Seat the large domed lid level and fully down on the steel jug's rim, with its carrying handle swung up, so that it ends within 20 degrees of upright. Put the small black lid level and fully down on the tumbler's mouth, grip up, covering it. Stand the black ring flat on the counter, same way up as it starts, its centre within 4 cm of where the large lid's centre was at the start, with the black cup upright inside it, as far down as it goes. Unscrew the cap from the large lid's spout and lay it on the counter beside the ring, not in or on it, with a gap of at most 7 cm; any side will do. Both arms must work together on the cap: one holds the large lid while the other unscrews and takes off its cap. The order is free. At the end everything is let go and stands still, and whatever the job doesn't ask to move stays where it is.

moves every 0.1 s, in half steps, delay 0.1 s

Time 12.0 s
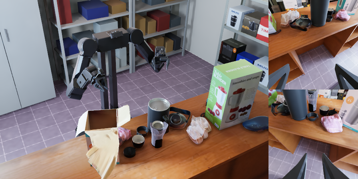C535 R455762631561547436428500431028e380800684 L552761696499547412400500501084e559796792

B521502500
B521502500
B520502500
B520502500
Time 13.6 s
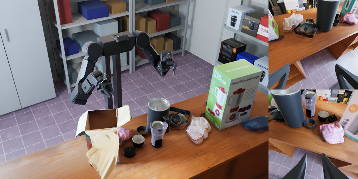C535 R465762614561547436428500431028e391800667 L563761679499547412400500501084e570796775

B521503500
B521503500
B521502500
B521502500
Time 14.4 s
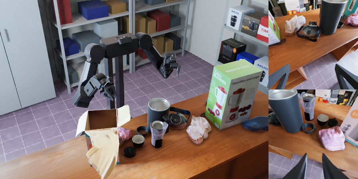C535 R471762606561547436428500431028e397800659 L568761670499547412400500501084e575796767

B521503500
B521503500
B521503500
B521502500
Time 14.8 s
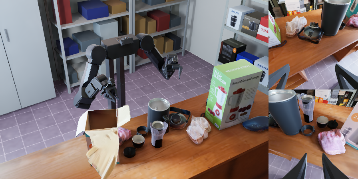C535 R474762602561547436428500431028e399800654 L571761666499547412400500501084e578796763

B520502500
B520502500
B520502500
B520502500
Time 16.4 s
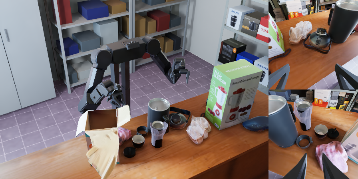C535 R484762585561547436428500431028e410800638 L582761650499547412400500501084e588796747

B506502500
hold
hold
hold
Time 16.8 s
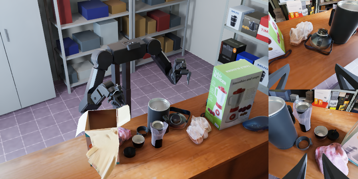C535 R485762584561547436428500431028e411800636 L582761649499547412400500501084e591796744

hold
R490508492506512501500 L498504483504506500500
R482516483512522502500 L494510465509510500500
R489532462521536503500e516488472 L491520433517518503500e561450452
R500546443529546502500e486440426 L489528414521522503500e573434435
R529564423532542509500 L491538397530526499500
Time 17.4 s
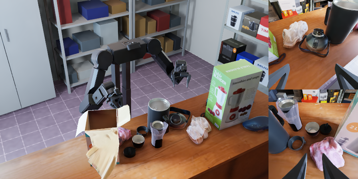C535 R483767578546556431413512452028e413794629 L579765638489555417401500513084e597790735

R533570399528544520500 L485538382531528501500
R550570390529540518500 L481538373532528504500e538438370
R549568388530538524500 L477540373533528507500e531428371
R539562384538544521500e590364399 L487542379534526501500
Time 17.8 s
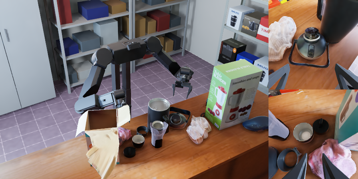C535 R492779560521574436402511481028e418771606 L575772616474571434406496533084e605778713

R531548378538544526500 L485538375532524504500
R514530384540546518500 L476538391527520506500e493434381
R507528401547548515500 L481536411525516505500e493430405
R485514416541546513500e593402472 L493542446517508498500
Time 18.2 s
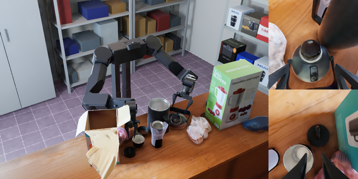C535 R496787540496591460400500509028e435749593 L572778597464581453413489548084e606767693

R473504425536544509500 L487540458505498503500
R477518451519526506500 L477528480e499484486
R486540476507512504500 L480518496e508474493
R501540503e511506501 L495506502
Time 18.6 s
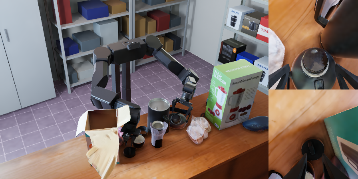C535 R491787528486596474404494528028e446738589 L568785592463581456413486548084e606763688

R511532513e511502501 L510488499
R506510506 L503490499
R509500500 L498494499
R509502500 L498494499
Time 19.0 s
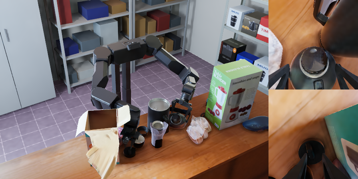C535 R491792530486597478404493528028e447739590 L570784592463582455413487547084e607761688

R508502502 L501496498
R510502503 L501496498
R508502502
R505502503
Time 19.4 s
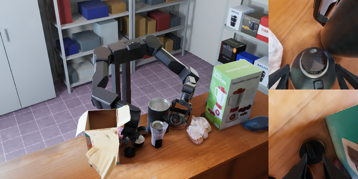C535 R492791530486596477404493527028e447739590 L570783592463581455413487547084e607761688

hold
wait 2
R503496502 L503496511
R510492508 L505492524502502501500
R509512505 L500512512
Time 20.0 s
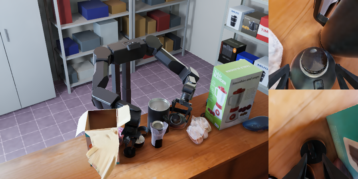C535 R492791531486596477404493528028e448739590 L570783593462581455413485547084e607760688

R508532502 L488528493e502490497
R505542503e508506502 L477538483e495492484
R496554507e506506501 L480548487505502496500
R490538501 L484528484
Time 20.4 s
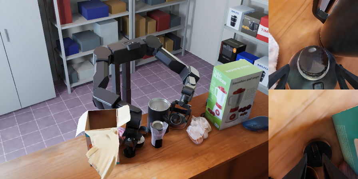C535 R494797530487596476404494527028e449741590 L570788592463581455413485546084e607759688

R495530502 L475528484
R500528509 L476520489
R503520511 L484514496
R502510508 L487510499
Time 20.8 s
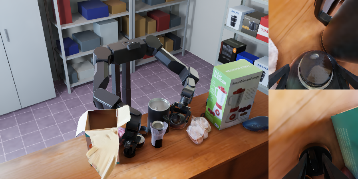C535 R492800530486596475404493528028e450742590 L568789589463581454413486547084e606760687

R503508506 L487510499
R503508506 L487510499
R503508506 L487510499
R502506505503500499471 L487508499502502501460
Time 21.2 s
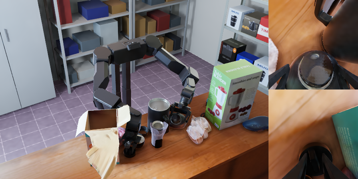C535 R493800530486596476404493528028e450742590 L568790589463581454413486547084e606760686

R500506504500500500471 L491506500500502500460
R499502502500500500484 L497502501501500498460
R501502503502500501489 L502502501501500498460
R499502502500500500489 L499500502500500500460
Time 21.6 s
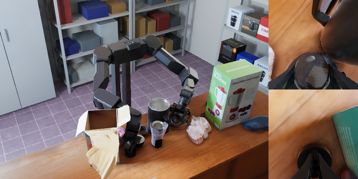C535 R493800530486596476404493528012e450742590 L567790589462581455413486547059e606761686

R499502502500500500489 L501502503500500500460
L499500502
L501500503
L501500503
hold
R500486488 L510482508
R498468474 L518462512
R501450462 L529428523
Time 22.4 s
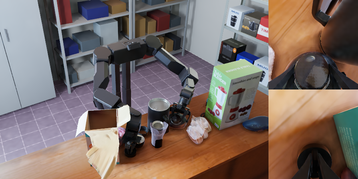C535 R493800529487597478404493526012e451741590 L566790590463582456413486548059e607760687

R504440452 L536400529497502501490
R513422457494504499490 L523362538487510502490
R521414470494504499490 L502342547482516504490e543420538
R529422498491500500490e514440499 L481344556482522504490e541414537
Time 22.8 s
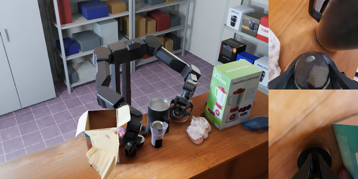C535 R495793524486597479404492527012e456736590 L568774599456580459417481553059e611753691

R536430518489498499490e499446497 L481352556484524500490
R542432548483486502490 L466354541484530505490
R544434570480482498490 L455352528482534508490e509420489
R531420584476462498490 L451356482479542509490e487410445
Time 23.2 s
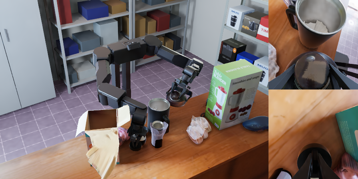C535 R502786535487596474404494526012e454730589 L561750608444575464431482570059e613741691

R526402590472446496490 L451370443480550507490
R514386578469434494490 L462410408490542510490
R507380570467428493490e395428508 L469438400491536511490e423416384
R512394557469428494490e409434511 L481470427497516510490e448426430
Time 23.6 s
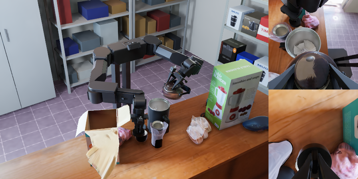C535 R507773550504591458401498487012e440725589 L550734598429568481464488593059e607730677

R521404548472430496490 L495492447
R539428537475438495490 L495492481
R550440530478444495490 L492484493
R545462506483466493490 L495480497e497454501
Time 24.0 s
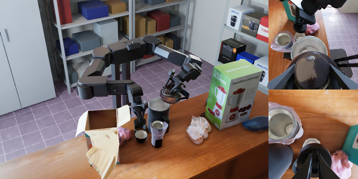C535 R514764559526585454417495444012e429720591 L549735591430569481462487592059e601722669

R527486485489488494490 L496480498e498444504
R511492481492498498490 L509480500
R501494485 L516464500495498502490
R503484490 L510470499495500504490
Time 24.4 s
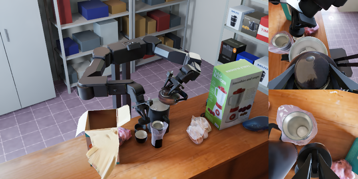C535 R517763559530583453421494439012e429720591 L548736591430569481463487592059e601719669

R503480490 L503480499
R505480491 L500490500
R502484492 L499496502
R503488495
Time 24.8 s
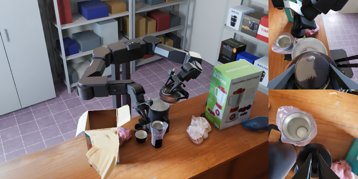C535 R517763559530582452421494439012e429720591 L549734590430568481463488592059e601717669

R500488496
R502488496
R501490498
R501494498
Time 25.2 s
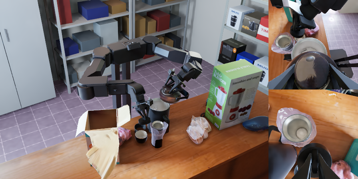C535 R517762558531582451421493439012e429720591 L549734590430568481463488592059e601717669

hold
hold
R503486499
R506474497
R525476488505500496490
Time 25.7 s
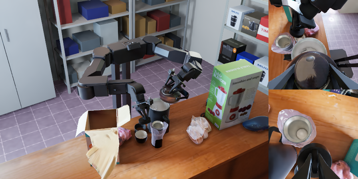C535 R518760558531582451421493439012e431719590 L548734590429568481463488592059e601717669

R539490483509498491490
R548506479515500490490
R547512476515500490490
R547526478516500493490
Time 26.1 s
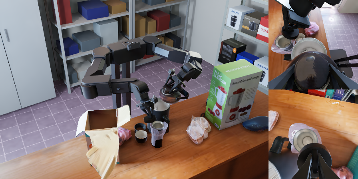C535 R527756554537581455422501437012e436719590 L548734591429568481463488592059e601717669

R541530479517502494490
R532524483514502496490
R521518487507502499490
R514518492
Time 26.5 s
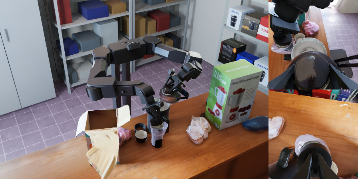C535 R535758550539582459422506437012e443721589 L549734591429568481463488592059e601717669

R515518494e517518498
R513520498506500506490e522510498
R510522499509500509490
R505522498512502516490
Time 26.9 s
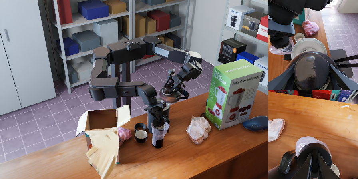C535 R537759549538584461423506437012e447721589 L549734591429568481463488592059e601717669

R503522495513502521490
R506508494512500520490
R504504493510502519490
R501510494512504520490
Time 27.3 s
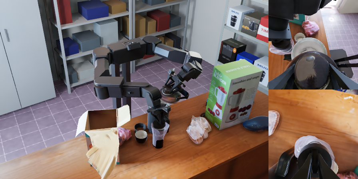C535 R538762549524592468422499437012e455718590 L549734591429568481463488592059e601717669

R503514495512502520490
R503514495511502517490e542466511
R500514496508502514490e534466512
R489512494501502510490
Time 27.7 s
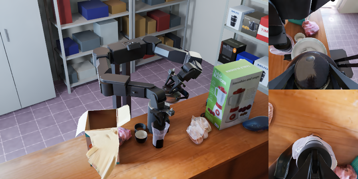C535 R539765548512596474423493437012e462714592 L549734591429568481463488592059e601717669

R489520503
R491520504
R493518505
R491514504
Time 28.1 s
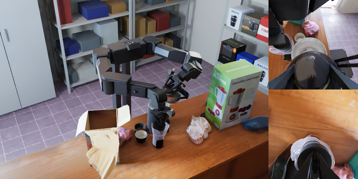C535 R539765548512596474422492438012e463712592 L549734591429568481463488592059e601717669

R491514504
R491514504
R491512504
R492510502
R493510501
R494508499
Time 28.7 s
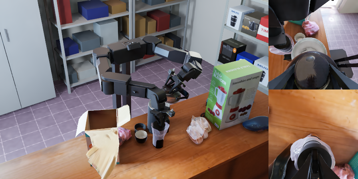C535 R539765548512596474422493437012e463712592 L549734591429568481463488592059e601717669

R496508500
R496508500
R496508500
R496508500
R496506500
R497506501
R497506501
R497506501
R497506501
R497506501
R497506501
R497506501
R497506501
R497502501502500501520
R498496499502500501520
R500496500500500500516 Le499480502
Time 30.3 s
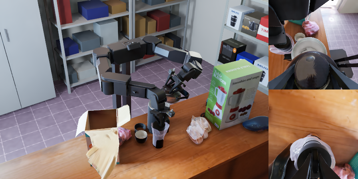C535 R538765548512596475422493438027e462712592 L549734591429568481463488592059e601717670

R507494504 Le499480502
R510474508e510470508 L505500498
R509452509e509454512 L504500497
R486420508494496499500
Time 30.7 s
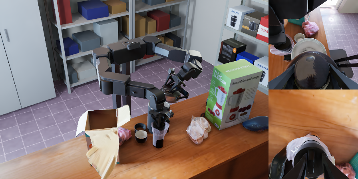C535 R536765548511597477421494438028e459710592 L549733591429568480463488592059e601714670

R474392513490492492500 Le498472504
R437380522483488481500 L483504493e489466494
R413388534481484473500 L473500487
R399422563478478469500e319474516 L452490480497504501490
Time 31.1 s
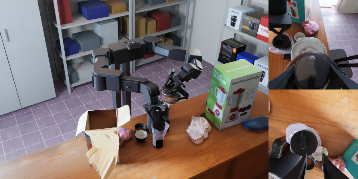C535 R524753552518594473424496435028e443705593 L548734590429568480462487591059e599712669

R404440577473478467500e324494528 L436494476498506499490
R411460594469476469500 L423494473498508499490
R416480597470476467500 L429492476497508501490
R422504591473478471500 L440492476
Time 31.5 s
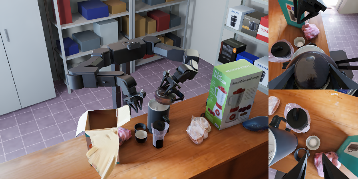C535 R503748564543581460431501428028e409708599 L538734586429568482464488593059e595711664

R425518582475482475500 L445494476
R449510563480484482500e409540552 L460500485
R465500547484488487500e435528544 L475508495
R492486523490494490500 L487516499
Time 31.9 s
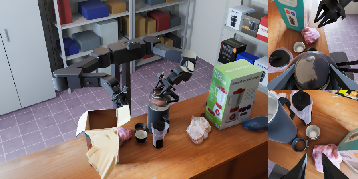C535 R488756576555571456436502423028e389716609 L532734583429568481464488593059e591711661

R502478508491496495500 L488522500
R514470499491496495500 L494520503e498498499
R513470498491496495500 L498518508
R513472498493498496500 L506516510
